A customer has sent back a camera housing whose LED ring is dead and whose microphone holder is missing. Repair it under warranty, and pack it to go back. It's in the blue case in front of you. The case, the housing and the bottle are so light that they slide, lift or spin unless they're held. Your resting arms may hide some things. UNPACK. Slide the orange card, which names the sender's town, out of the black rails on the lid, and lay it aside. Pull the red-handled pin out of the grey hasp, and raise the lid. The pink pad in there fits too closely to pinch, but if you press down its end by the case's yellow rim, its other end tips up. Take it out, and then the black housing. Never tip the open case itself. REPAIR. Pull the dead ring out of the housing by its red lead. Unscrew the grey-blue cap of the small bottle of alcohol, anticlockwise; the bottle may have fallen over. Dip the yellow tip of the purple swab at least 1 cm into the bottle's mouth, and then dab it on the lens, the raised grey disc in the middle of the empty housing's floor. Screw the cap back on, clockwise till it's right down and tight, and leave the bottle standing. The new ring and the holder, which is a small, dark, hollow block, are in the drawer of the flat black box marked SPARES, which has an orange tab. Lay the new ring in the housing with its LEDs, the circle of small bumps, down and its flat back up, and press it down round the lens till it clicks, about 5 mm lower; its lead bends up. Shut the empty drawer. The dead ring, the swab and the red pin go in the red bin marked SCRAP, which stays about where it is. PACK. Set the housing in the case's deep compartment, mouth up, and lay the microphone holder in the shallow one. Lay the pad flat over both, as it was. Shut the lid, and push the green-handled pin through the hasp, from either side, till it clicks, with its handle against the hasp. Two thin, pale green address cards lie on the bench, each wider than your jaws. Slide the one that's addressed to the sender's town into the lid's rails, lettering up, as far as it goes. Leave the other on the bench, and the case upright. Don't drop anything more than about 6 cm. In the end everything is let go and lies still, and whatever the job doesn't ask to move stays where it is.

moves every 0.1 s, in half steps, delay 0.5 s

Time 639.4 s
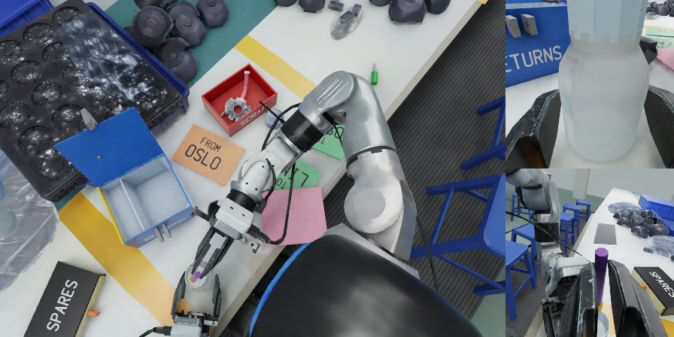C573 R480623245450502414415482549008e535606311 L476661247510503599599500490055e473626178

R497496500
hold
hold
hold
R499504508500504497492e508502501
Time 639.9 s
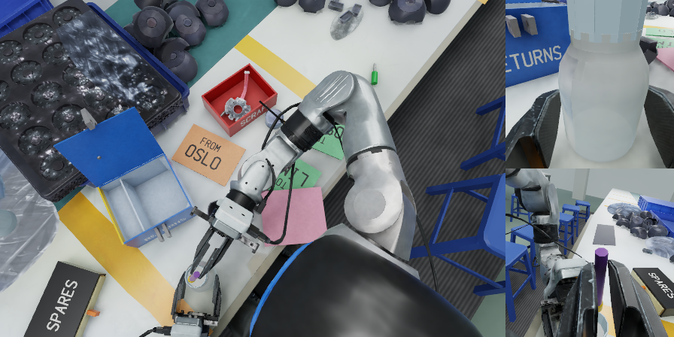C573 R479623245449501414415482550008e535605311 L476661247510503599599500490055e473626178

R499514533502510493492e528504502
R503526563504516486492e552504503
R511538587506520479492e570500499
R523544601508522475492e577492495
R536544601509518471492e576482491
R544540592511514472492e566476488
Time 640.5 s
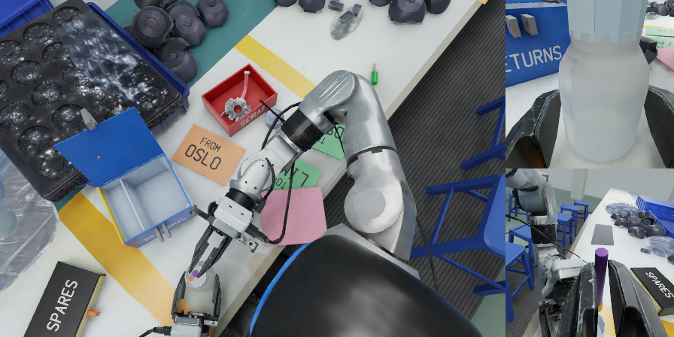C573 R479623246448502415416482551008e537605311 L476661247510503599599500490055e473626178

R542530574511510475492e551474489
R530518548507506484492e532480491
R515506524504502492492e515490496
R505504509
